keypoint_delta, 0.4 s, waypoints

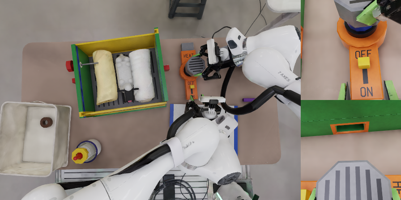R 179 745 182, -69 72 -6, -9 1 100, 75. L 185 745 49, -7 71 70, 100 1 9, 42. Camera 845, -1 100 6, 100 1 0

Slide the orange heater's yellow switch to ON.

R496505503496501539503500460 L500500500504500501495500500
